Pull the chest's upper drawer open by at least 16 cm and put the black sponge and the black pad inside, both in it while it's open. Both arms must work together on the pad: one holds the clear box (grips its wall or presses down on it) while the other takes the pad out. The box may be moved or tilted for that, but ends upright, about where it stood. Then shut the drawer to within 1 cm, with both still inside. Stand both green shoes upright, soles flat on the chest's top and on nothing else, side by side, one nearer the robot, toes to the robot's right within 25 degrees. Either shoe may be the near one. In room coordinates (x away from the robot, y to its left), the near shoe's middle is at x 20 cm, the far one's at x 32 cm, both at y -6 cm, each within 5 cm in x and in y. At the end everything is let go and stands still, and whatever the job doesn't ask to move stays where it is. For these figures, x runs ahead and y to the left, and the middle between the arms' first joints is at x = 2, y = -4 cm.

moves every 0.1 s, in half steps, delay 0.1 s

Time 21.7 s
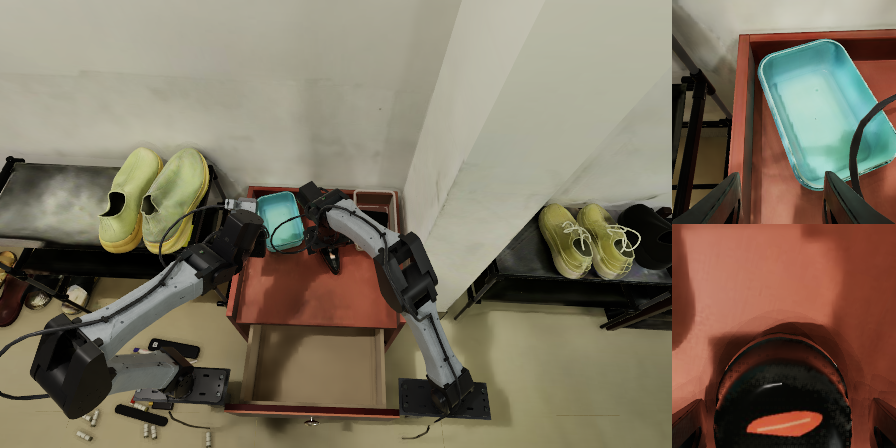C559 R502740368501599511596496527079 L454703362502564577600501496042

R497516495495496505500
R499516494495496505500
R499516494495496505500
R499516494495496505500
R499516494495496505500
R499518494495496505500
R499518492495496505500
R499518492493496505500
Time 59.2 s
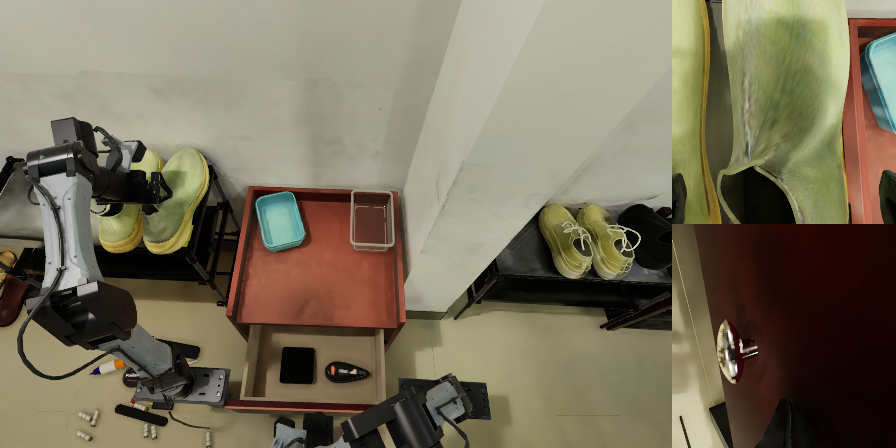C559 R498759265499582558503442582000 L401679371519589542598482492097

R484480625503494508500 L505546505474498510500
R485480631505492507500 L506546499474498510500
R485480629507488507500 L506546499478500509500
R485478629509486507500 L504550499480498509500
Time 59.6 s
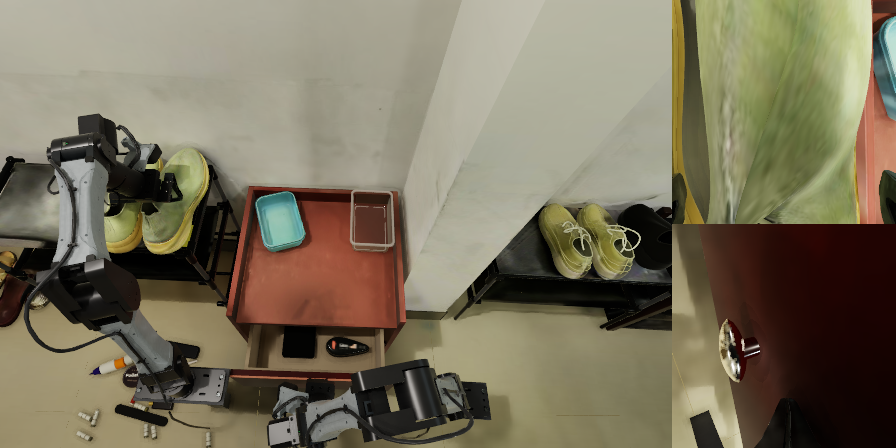C559 R499759283500584554506446584000 L404687373519593530598483492097

R481476620509486509500 L500554498482498510500
R478476612510488512500 L501564496481498507500
R475474591510488512500 L500570500483498508500
R471474573510488514500 L495574503482496510500
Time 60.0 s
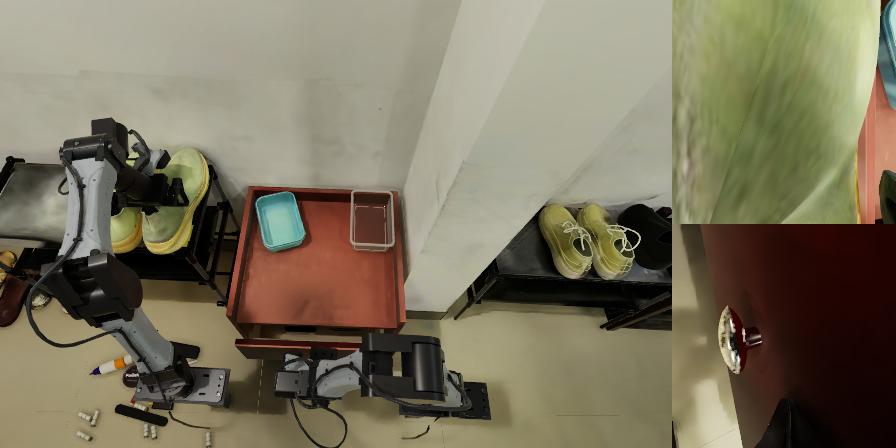C559 R501760303502584555504445584000 L406692372519595524598483491097

R469472562508488515500 L491566505487496508500
R467472558508490515500 L491556505487494506500
R467470560508492517500 L491550505487494504500
R469470560508494517500 L491550505488496502500
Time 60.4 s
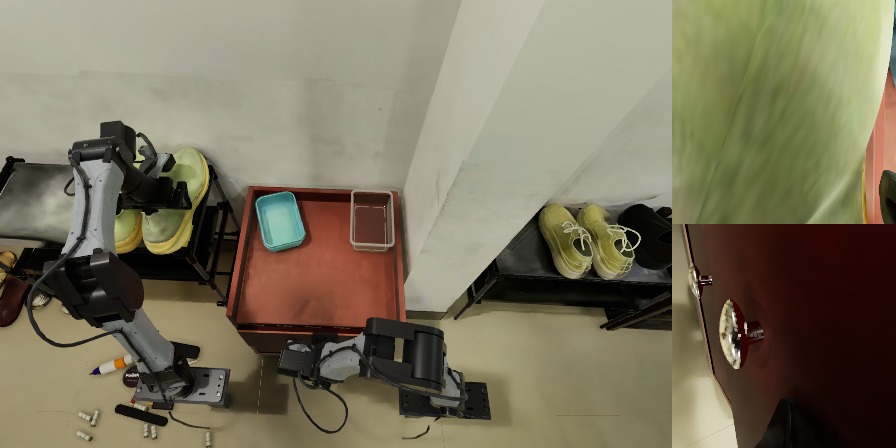C559 R502760309502584555501445584000 L406694372517596523598485491097

R469472546508494517500 L492550503488496502460
R467470534508494517500 L492550503487496504460
R467468534511496520500 L493546503488496502460
R467466534513498520500 L493548503487496504460
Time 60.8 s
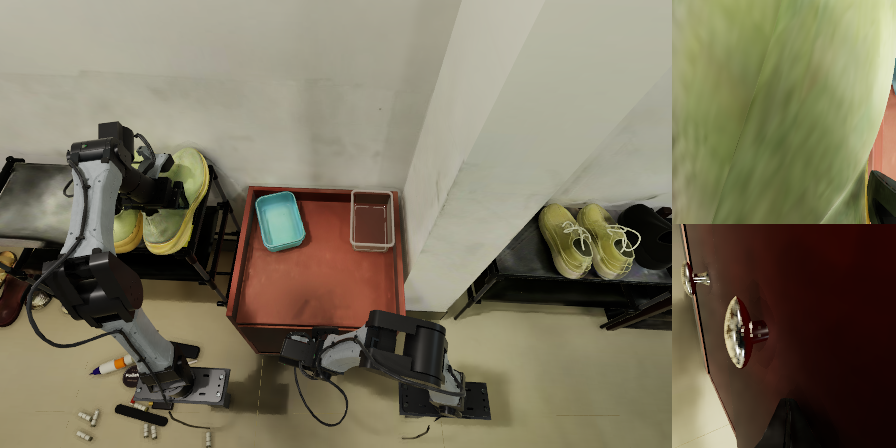C559 R502761311502585552497448585000 L406694372518596523598484492084

R467466534513500522500 L493546503487496506460
R467466534515502522500 L492546503487496506460
R467466534515502522500 L492546503487496506490
R467464534515502522500 L492546503487496506490
R468456497515502522500 L493546503487496506490
R469448463515502522500 L493546503487496506490
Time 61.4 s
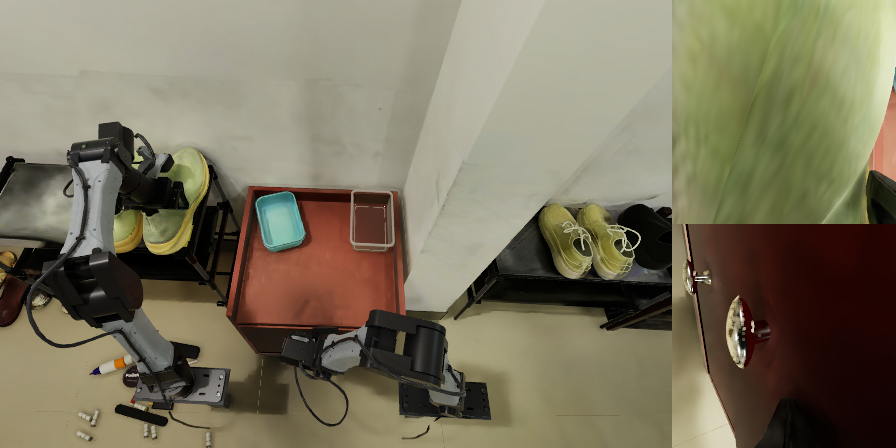C559 R502761311501585552497448585000 L406694372518596523598484492084

R486426439506510525500 L492526501487496504490
R505412420492516527500 L490506497489496505490
R537406441478526527500 L489486494489496505490
R558412462466534525500 L489466492493496507490
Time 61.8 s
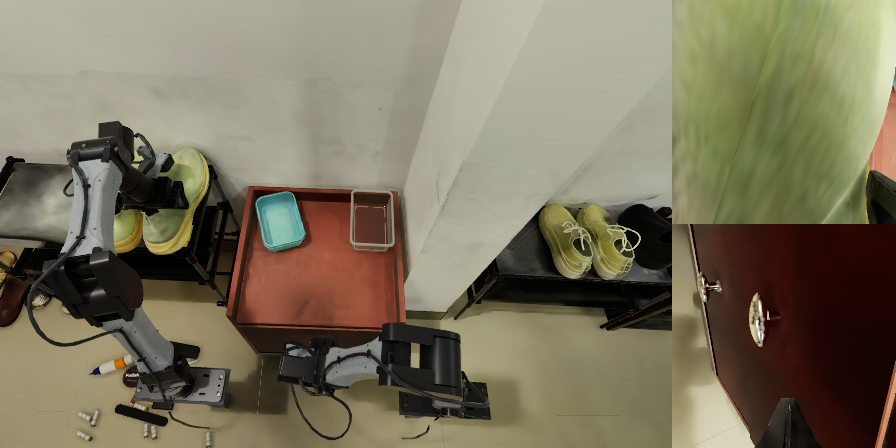C559 R501751304497584555504445584000 L406694372518596522598483492084

R569422468456534522500 L489444490505494507490
R573430470452536521500 L488424484517494507490
R572432466450534521500 L490414482528492504490
R570434462448530521500 L492400483536492505490
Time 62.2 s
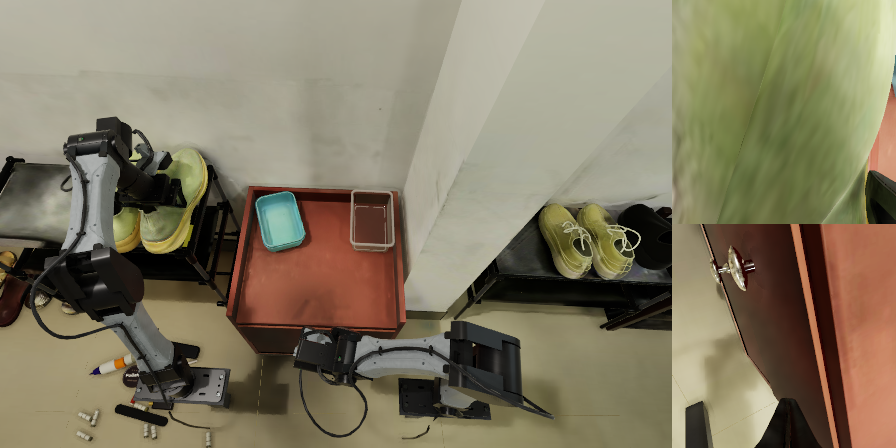C559 R513736302497591541529462588000 L404692371518596520598483494083

R570436462448530521500 L498406486534494505490
R570434462450532523500 L506426489528496502490
R573434468456534524540 L507450497520498501490
R574430474464536527540 L504464501514498500490
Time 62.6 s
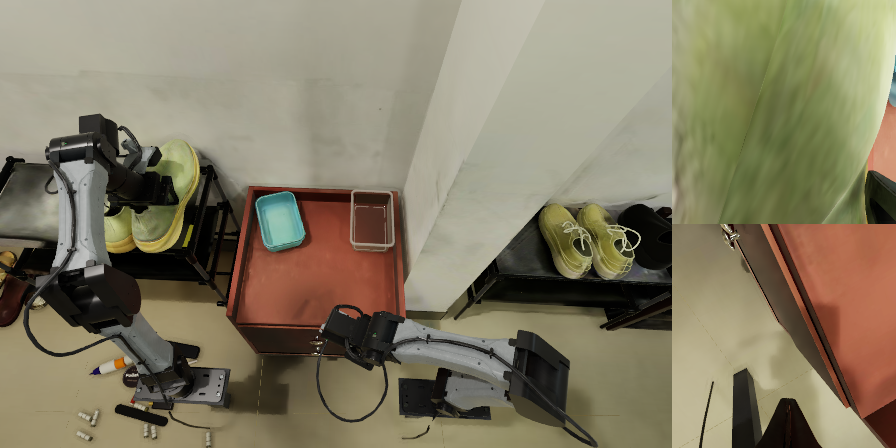C559 R528727301498597523550481585014 L404684369516595528599485494082

R579434485474540527540 L504466503514498500490
R580440493482540528540 L504466503514498500490
R582448504492540525540 L504466503514498500490
R581454512499536522533 L502466502514498500490
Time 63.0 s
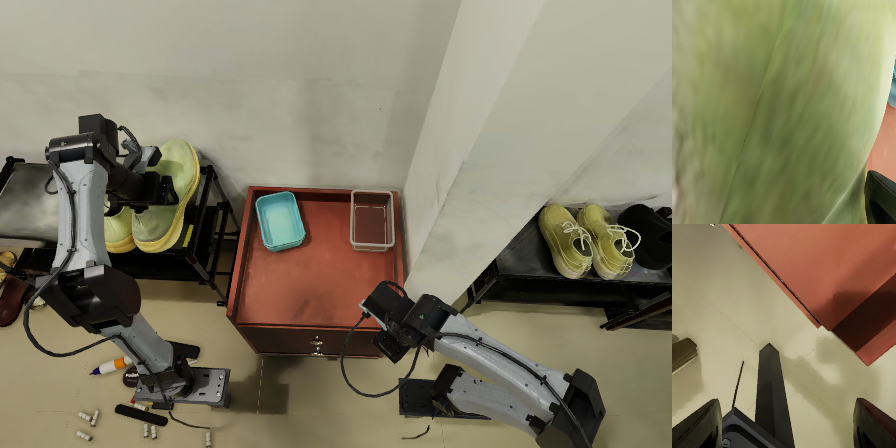C559 R544720303497599516572491569073 L404684369516595528599485494082

R579458515503532521517 L502466502514496500490
R578458521507530519507 L502466500514498502490
R575456529513528520500 L502468500514498502490
R574454535517526521500 L504468503514498502490
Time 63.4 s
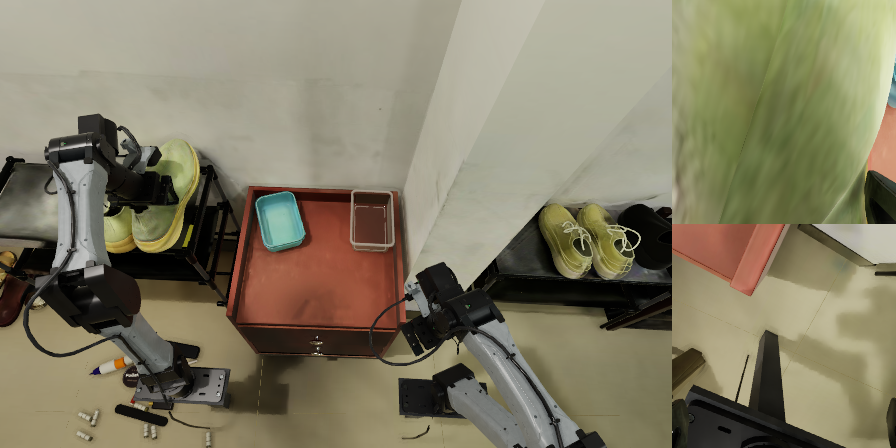C559 R565716305501599514592494538097 L404684369516594528599485494082

R573454541521522519500 L504468503514498502490
R572454547524520516500 L502468502514498502490
R559456551526512514500 L502466502514498502490
R549462554525508512500 L502468502514498502490
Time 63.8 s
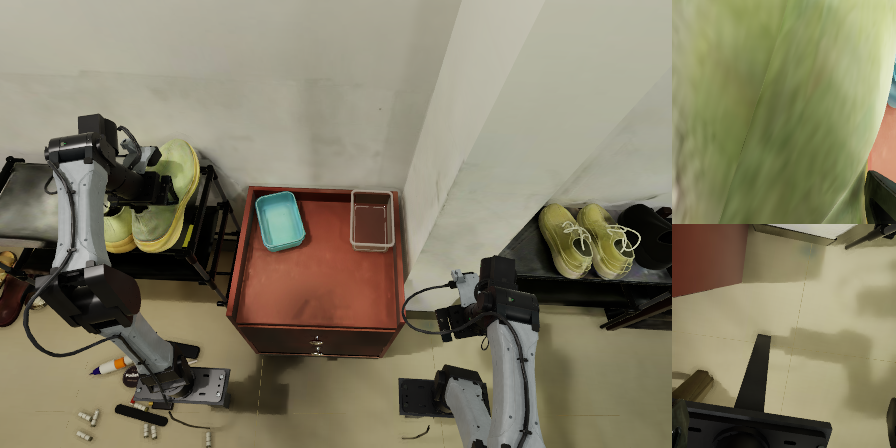C559 R582711307502599516599496512097 L404684369516594528599485494082

R521468548525498508500 L504468503514498502490
R502470545527490506500 L504468503514498502490
R490474541528486504500 L502468502514498502490
R490472543528488504500 L502468502514498502490
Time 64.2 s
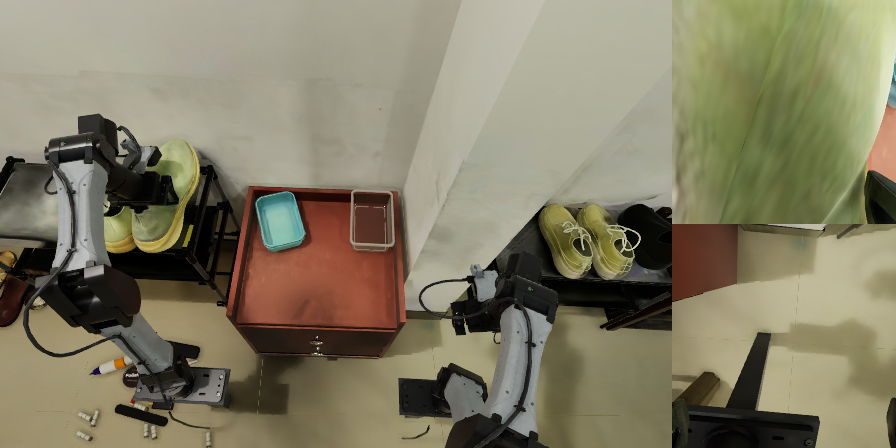C559 R586711308499599514600499508097 L404684369516594528599485494082

R490472541528488502500 L504468503514498502490
R492472541528490502500 L502468502514498502490
R492472541528490502500 L504468503514498502490
R492472541528490502500 L504466503514498502490
R492472541528490502500 L502468502514498502490
R492472541528490502500 L502468502514498502490
R493476535524490501500 L504468503514498502490
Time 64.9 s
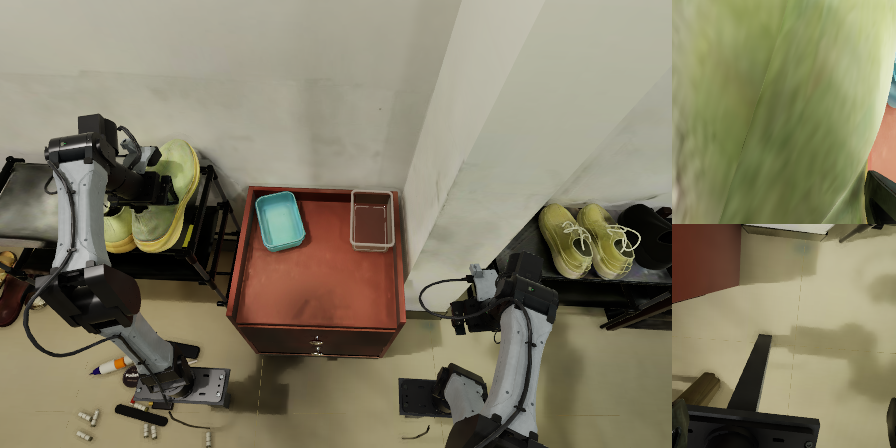C559 R585710309498599517599500510097 L404684369516594528599485494082

R494482529520492501500 L504468503514498502490
R497490520512496502500 L504468503514498502490
R498494514508498501500 L504468501514498502490
R498494512508498501500 L504468503514498502490
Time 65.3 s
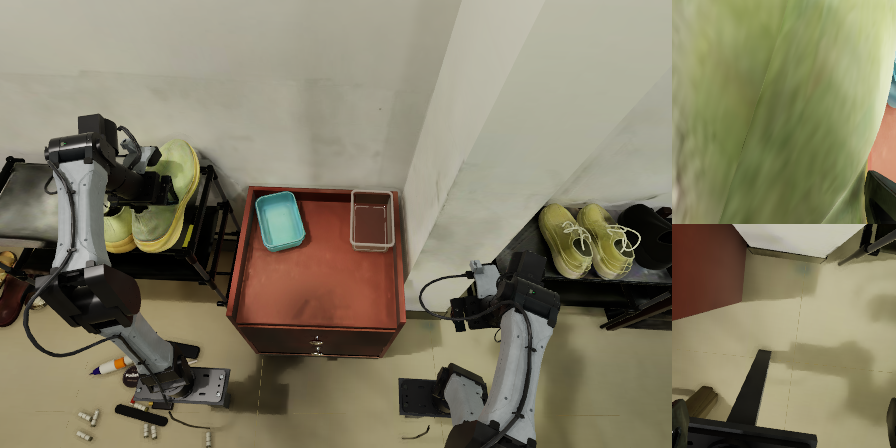C559 R585708312497597523599500513097 L404684369516594529599485494082

R498496512506498501500 L502470502512498502490
R500496512506498501500 L501476504512498502490
R500496512506500499500 L501478506510498501490
R500496512506500499500 L501478506510498501490
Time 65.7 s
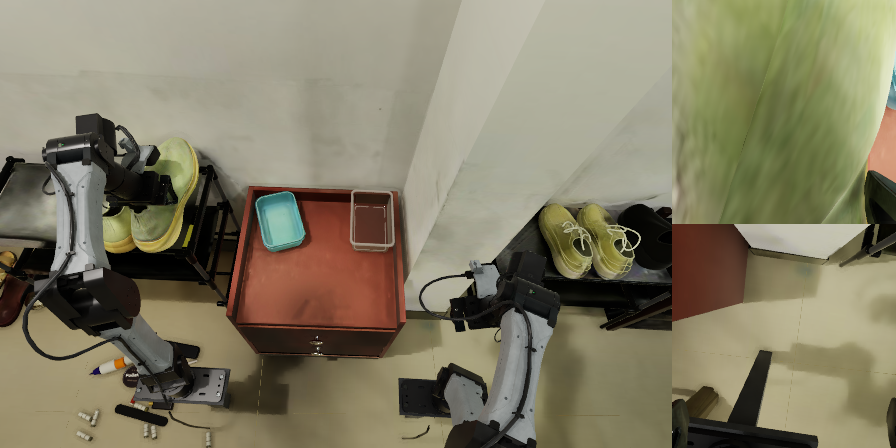C559 R584708312497597523599500513097 L404683368516594530599485494082

R501496510506500499500 L501478506510500501490
R503496510 L501478506510500501490
R501496510 L501478506510500501490
R501496510 L501478506510500501490
R501496510 L501478506510500501490
R501496510 L501478506510500501490
R501496510 L528480500510512501490
R501496510 L557482498508524501490
R501496510 L586488492506538501490
R501496508 L611498490502550500490
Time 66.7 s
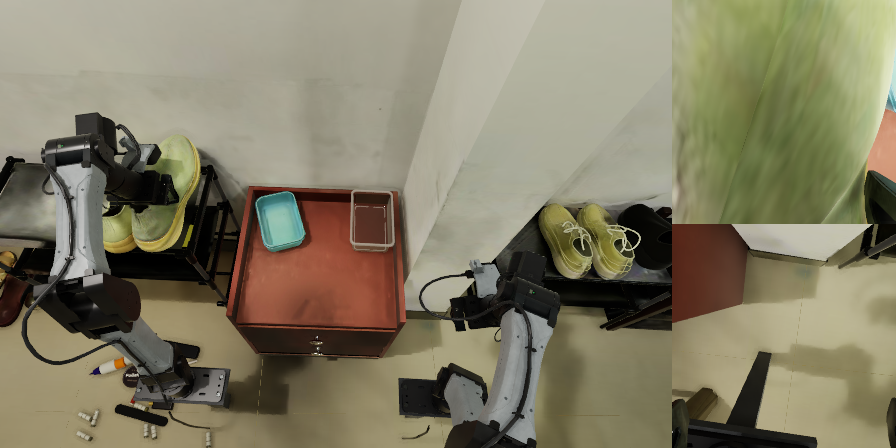C559 R585708312497597524599499513097 L409679368517593533598486487082

R499496506 L616508482498556500490
R499498504 L611516476496556501490
L604524468492556503490
L600530462489556505490
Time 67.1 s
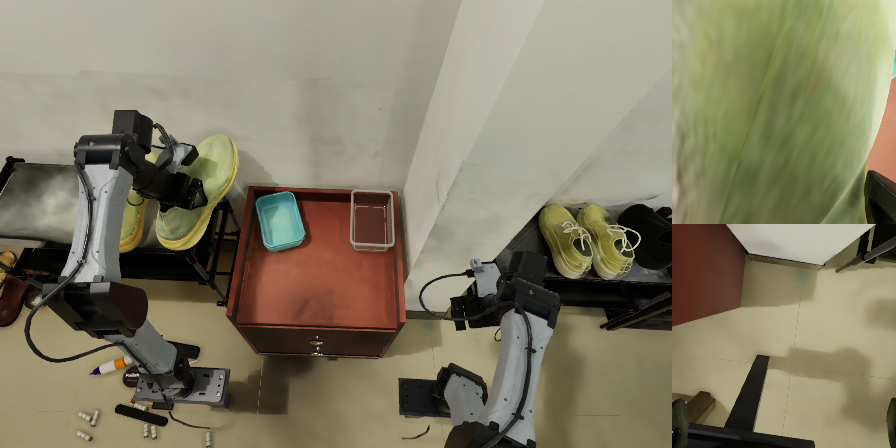C559 R585708313498597525599499513097 L427678367526592529591487460082

L595538455487556506490
L590546452487556506490
L584552449485556508490
L580552449487558508490
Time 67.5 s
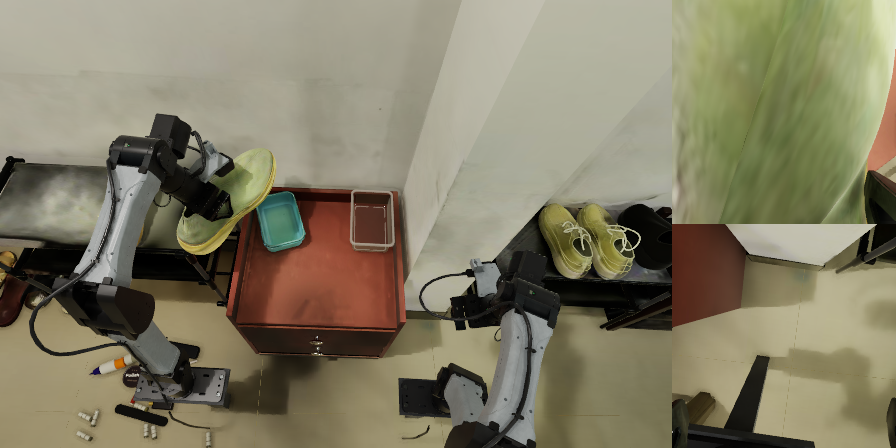C559 R585708313498597525599499513097 L443682362530593520577488437082

L580550451489558508490
L580554451487558508490
L580558453487558508490
L579562455486558510490
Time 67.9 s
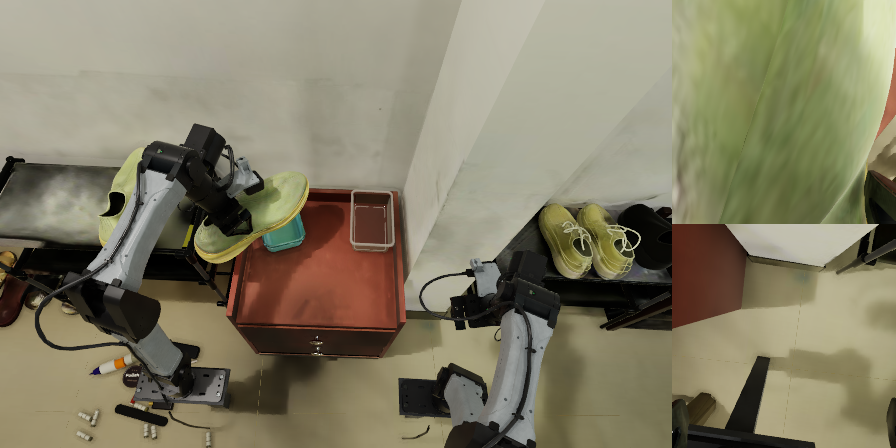C559 R585708313498597525599499513097 L456684356532594511557490418082

L581570457484558512490
L582576461482558514490
L582584463482556514490
L584586466484556514490
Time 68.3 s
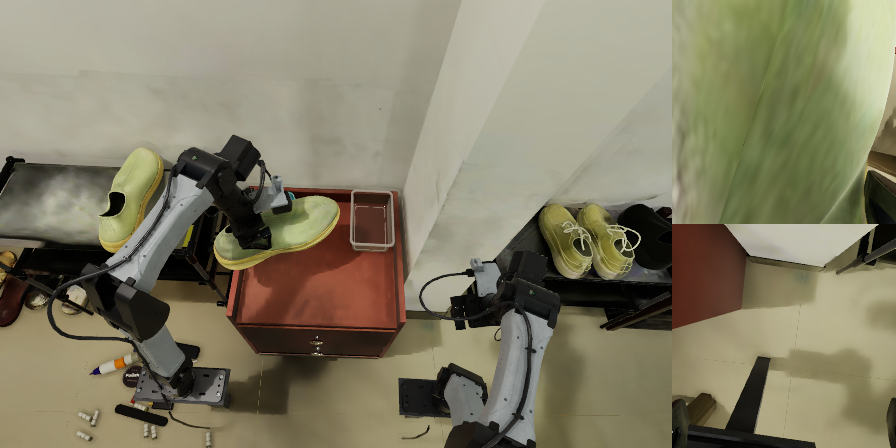C559 R585708313498597526599499513097 L469690350530595499532489406082

L591596469488556512490
L599608472490556513490
L600624482492550513490
L593638487494542515490
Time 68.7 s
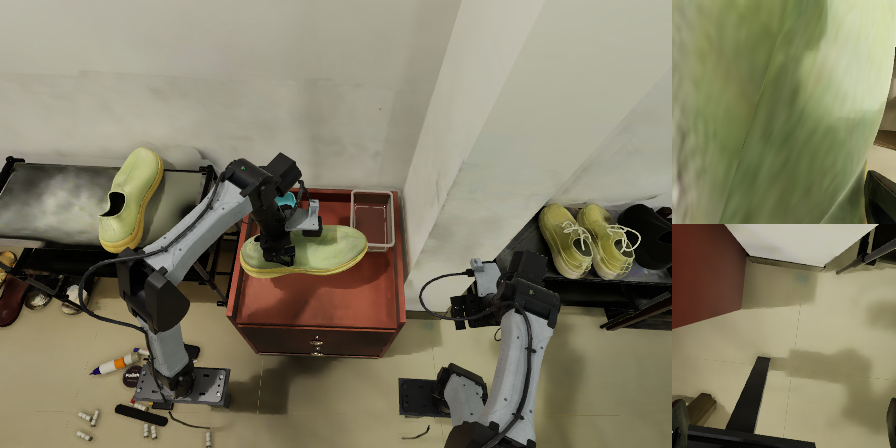C559 R585708313498597526599499513097 L484701345526596489506487401082

L567636500494530513490
L542632506496520514490
L515628510496512514490
L501628510494506513490
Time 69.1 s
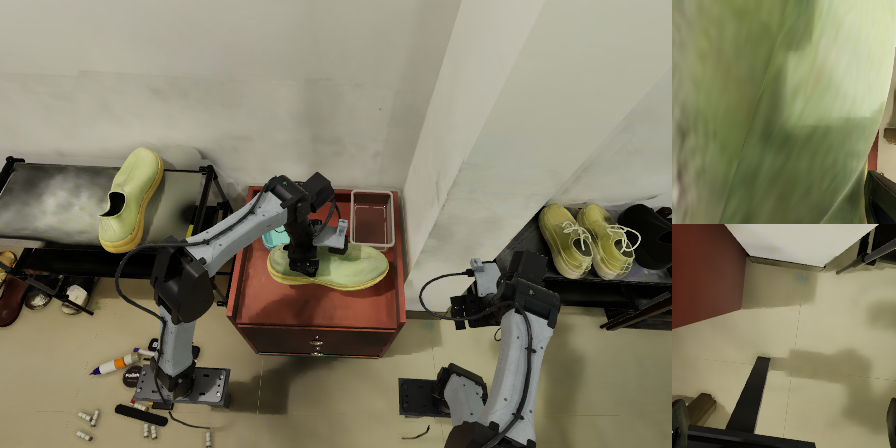C559 R585708313498597526599499513097 L495715346524596487495488401082

L494620511494504513490
L492610515494502513490
L489596521494502513490
L487588522492502513490
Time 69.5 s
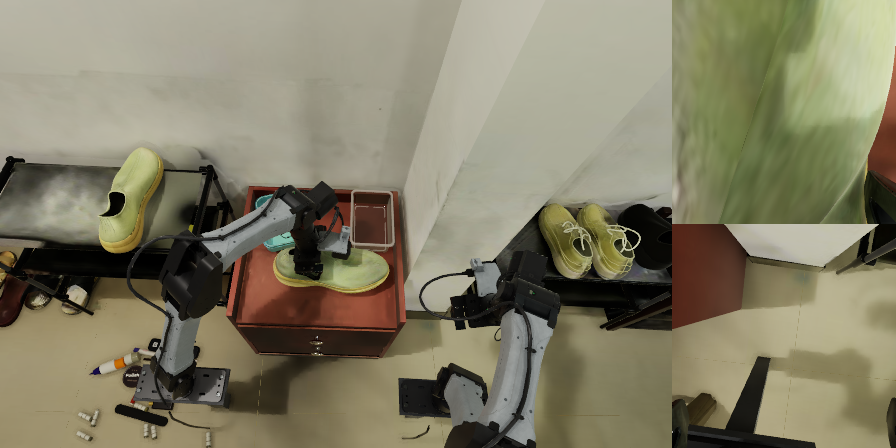C559 R585708313498597526599499513097 L497725349524596488495489401082

L482576514492502515490
L481562505492502515490
L484546498494502513517
L486540496494502511517
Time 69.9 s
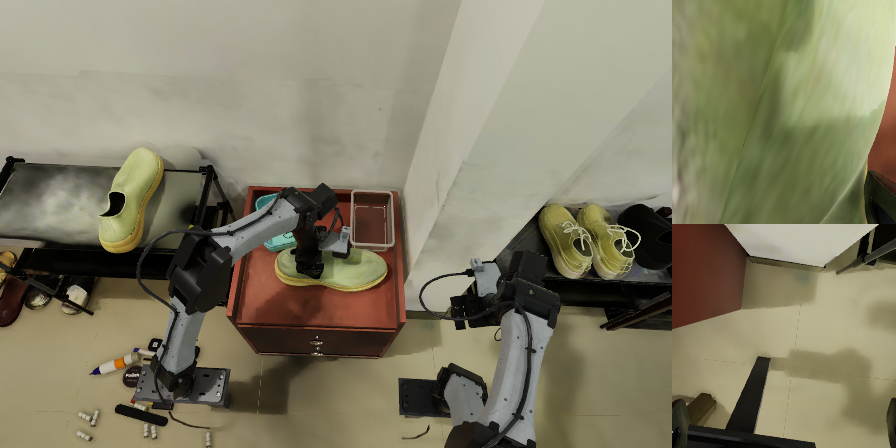C559 R585708313498597526599499513097 L496730351523596487496488401082

L485540494492502511516
L483540491492502513500
L481540489492502513500
L479540489490502513500
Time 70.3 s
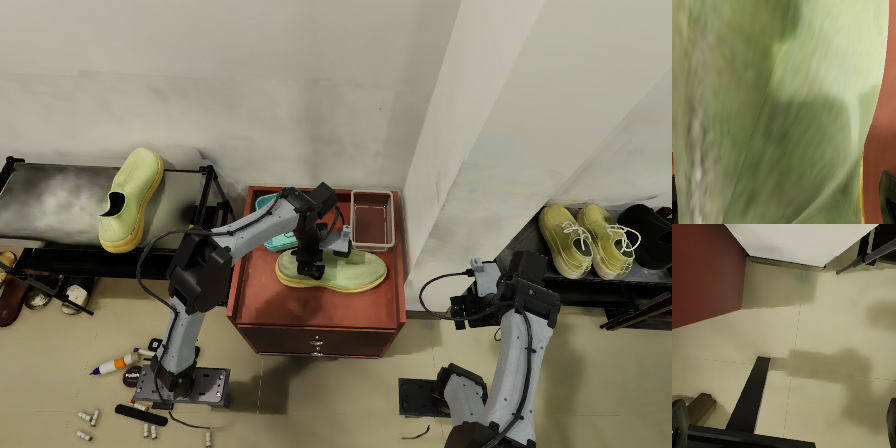C559 R585708313498597526599499513097 L497730352524596489496489401097

L479540489490502515500
L478540487490502515500
L479508493490502513500
L480476497490502511500
L480442501489502508500
L471430492484502512500
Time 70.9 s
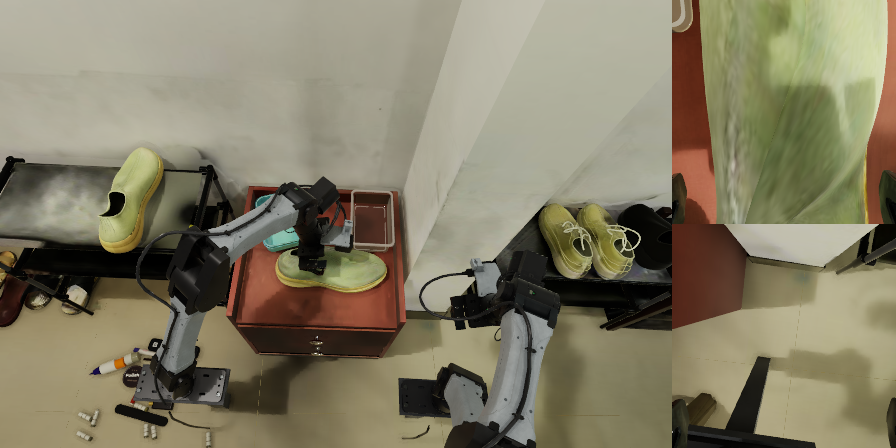C559 R585708313498597526599499513097 L499722357529596493496494400097

L460430482480500513500
L451436473478498515500
L428456465478486515500
L410468463478474511500
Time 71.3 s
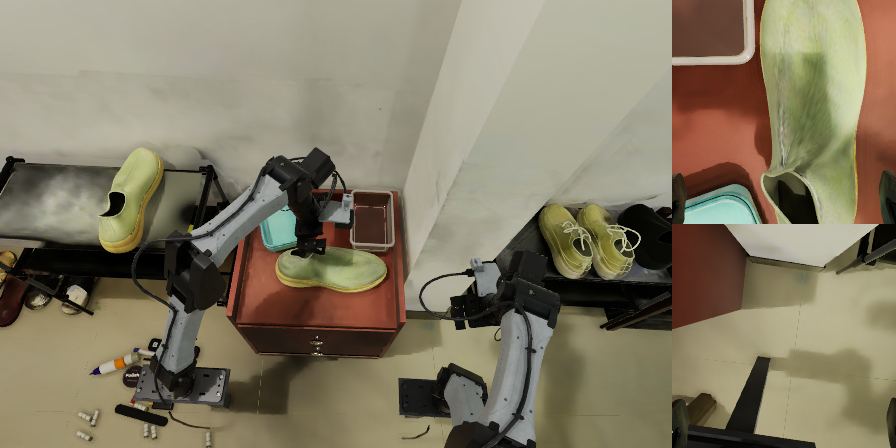C559 R585708313498597526599499513097 L498702360534594497498498400097

L395474461483462508500
L392466462490454503500
L400466467494452497500
L412472479499450494500
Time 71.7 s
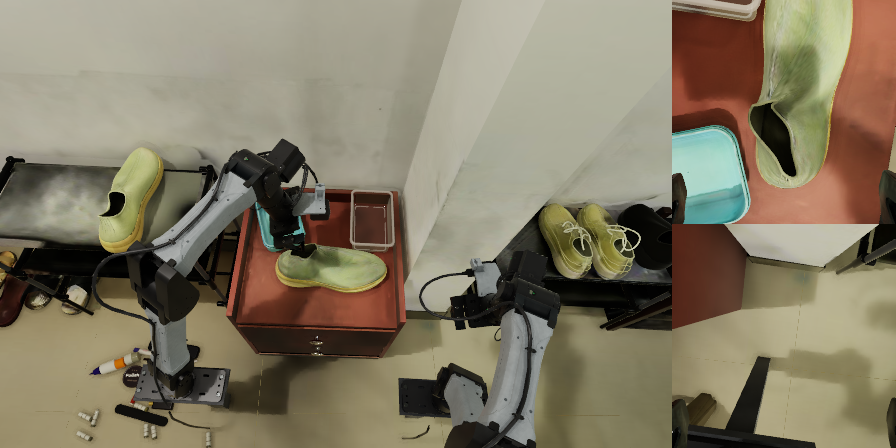C559 R585708313498597526599499513097 L482692355537593504518497402097

L417480488499450494500
L420484493499448494500
L420484497501448492500
L417484498501448492500
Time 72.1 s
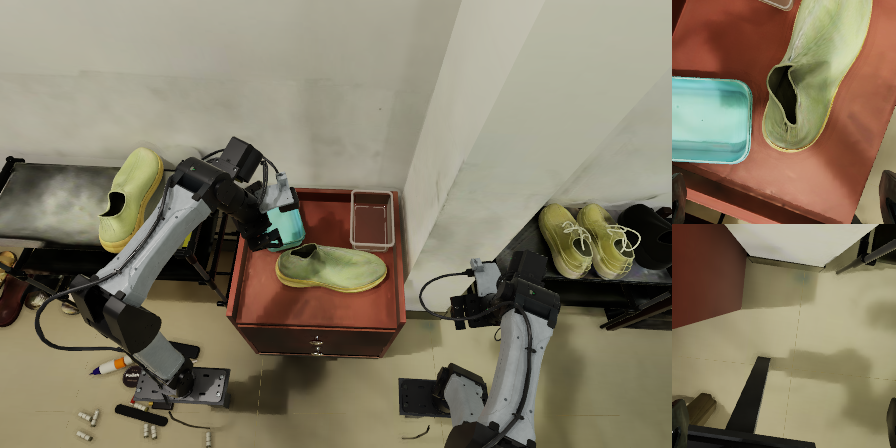C559 R585708313498597526599499513097 L469682353542589519541500409097

L415484502501448494500
L414486508501448494500
L411492511499446496500
L409496515498446498500
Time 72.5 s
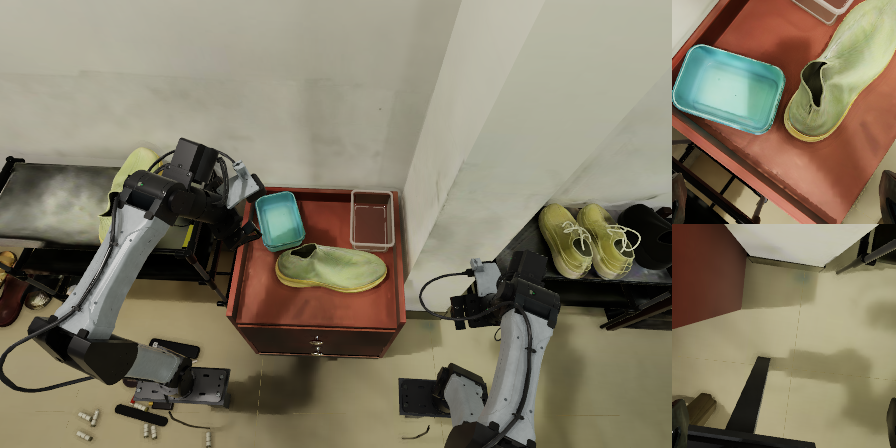C559 R585708313498597526599499513097 L456672352543583536563501423097

L406498519498446500500
L404500523498444500500
L401500526498444502500
L401498530498444502500
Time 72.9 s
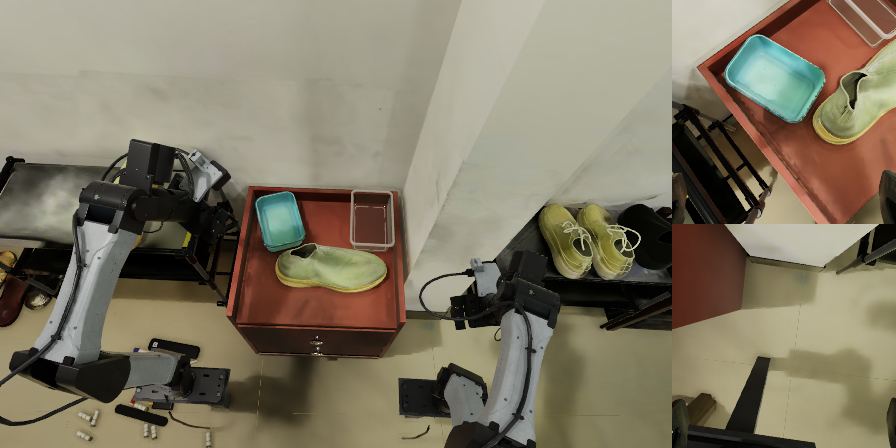C559 R585708313498597526599499513097 L442665354536578551581500442097

L398494534500444502500
L396486534502444500500
L384480532504444501500
L374478530504444501500
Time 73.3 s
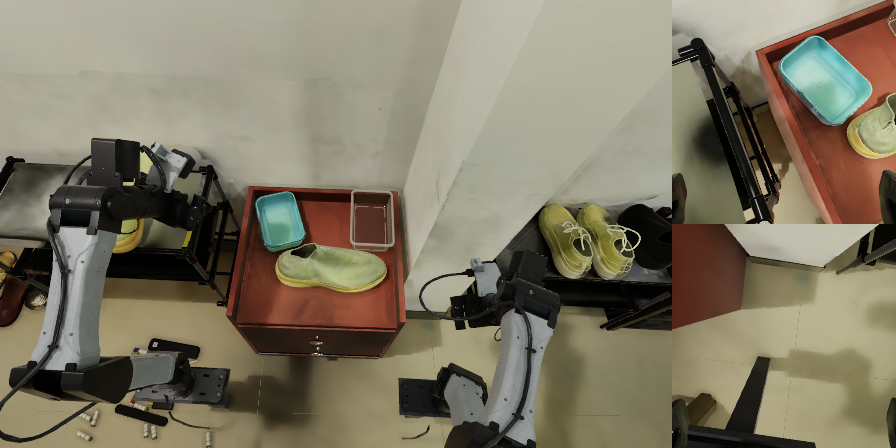C559 R585708313498597526599499513097 L426661357523576561594499466097

L361488524500450502500
L355500522493456503500
L352524517486470502500
L359546514478482501500
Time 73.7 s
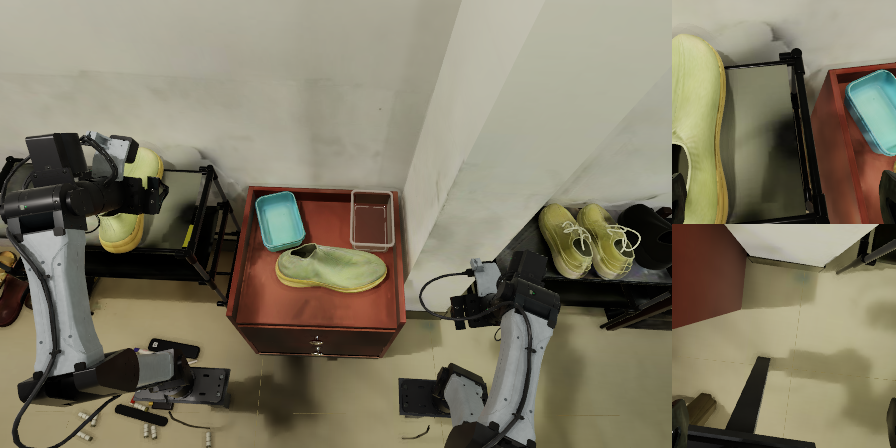C559 R585708313498597526599499513097 L403653359504571571600501493097

L371566510472492498500
L388574508470500498500
L420584509468506497500
L446596510466508497500
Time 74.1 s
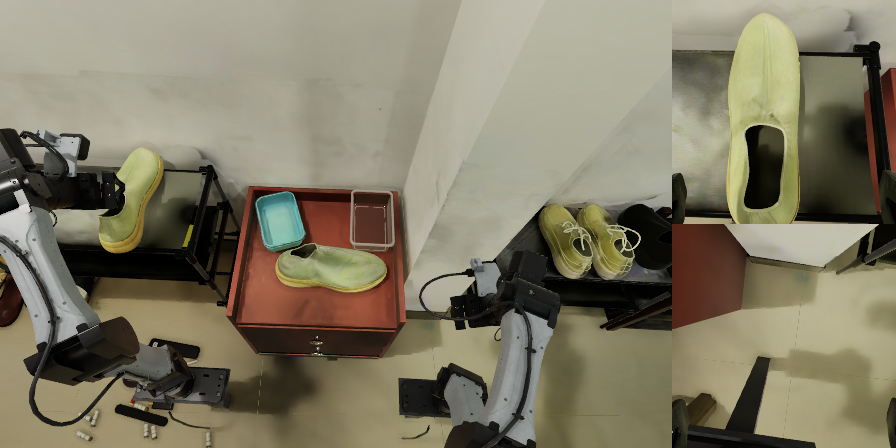C559 R585708313498597526599499513097 L382658359498576565600501502097

L475582508472508496500
L487566504477506495500
L490558501479502493500
L490558501479502493500
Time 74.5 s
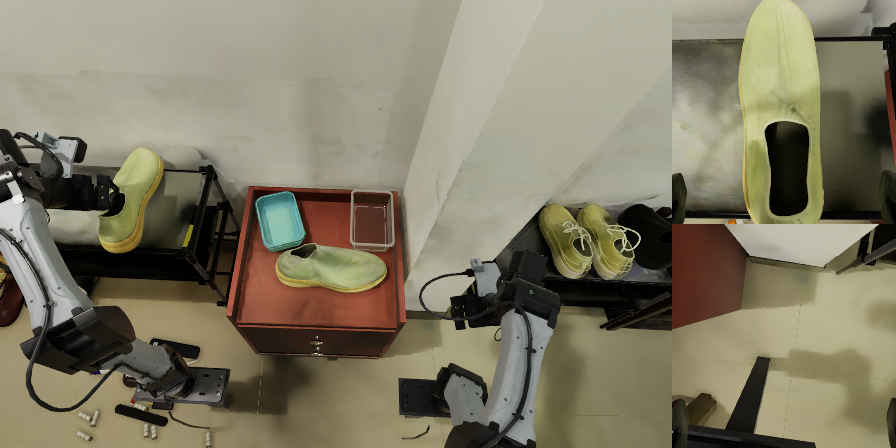C559 R585708313498597526599499513097 L380661361499578563600503498097

L490556501479500493500
L490556501479500493500
L490558499479500491500
L490558501479500491500
L490556501479500491500
L490556501479500491500
L490556501479500491500
L490556501479500491500
L492556501479500491500
L492556501479500491500
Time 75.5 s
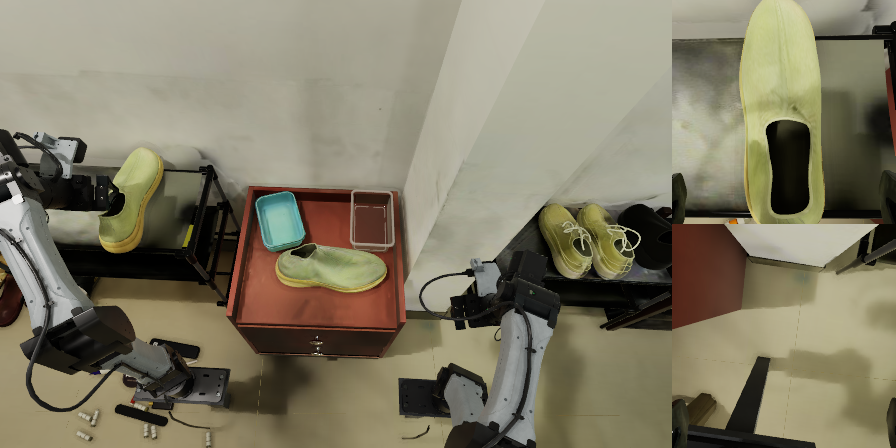C559 R585708313498597526599499513097 L380662360500579562600502498097

L492550501483500493500
L494540497484500496500
L494538497486500496500
L494538497486500496500
L494538497486500496500
L494538497486500496500
L494538497486500496500
L494538497487500494500
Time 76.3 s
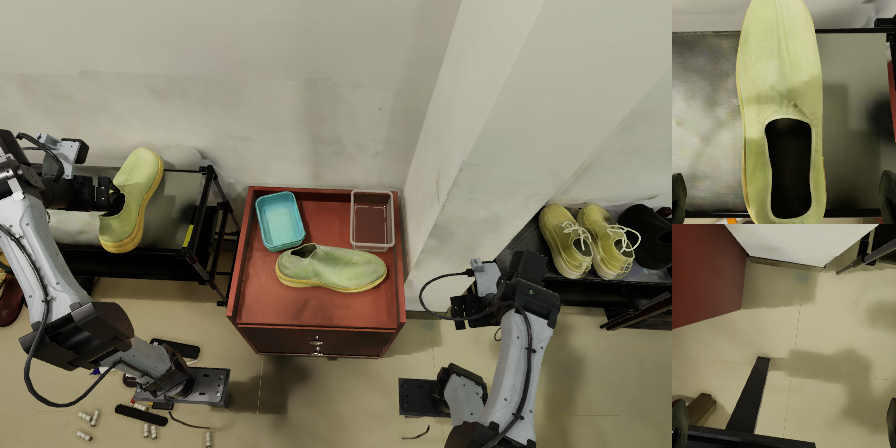C559 R585708313498597526599499513097 L380664361501580560600501497097

L494536497487498494500
L494530497488498496500
L496522497490498497500
L499520496492498497500
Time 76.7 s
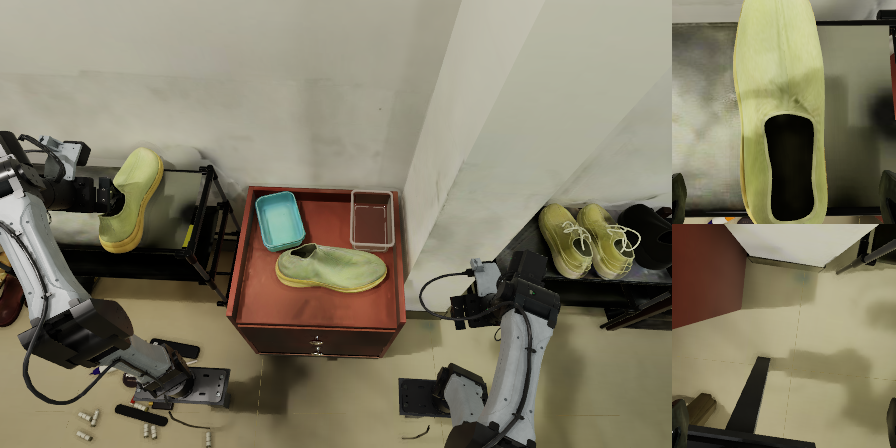C559 R585708313498597526599499513097 L379666361502581559600500497097

L498520498492498499500
L496536526484496498500
L494552554476494499500
L491570577468492499500
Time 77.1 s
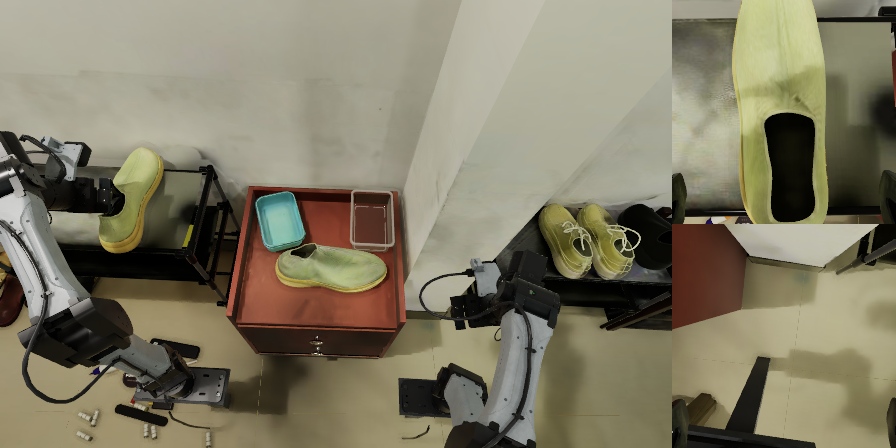C559 R585708313498597526599499513097 L378669363502584555600499498097

L494576586465490501500
L493574560467488501500
L493570535469488504500
L494566511473490504500
